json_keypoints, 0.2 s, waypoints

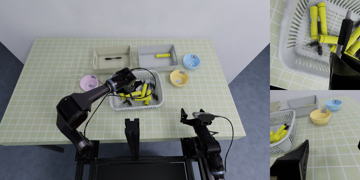R 159 -276 120, 92 6 -39, 0 -99 -15, 100. L 276 60 134, 20 4 -98, 38 -92 4, 9. Camera -138 14 894, 48 2 -87, 0 -100 -2
{"right": {"points": [49.1, -282.5, 166.8, 159.3, -216.4, 128.7, 159.3, -334.9, 111.2]}, "left": {"points": [251.2, 55.4, 251.4, 281.2, 46.6, 134.6, 270.1, 73.5, 133.4]}}

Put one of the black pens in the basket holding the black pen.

{"left": {"points": [261.9, 60.0, 250.9, 292.4, 54.8, 134.5, 283.9, 73.5, 133.3]}}
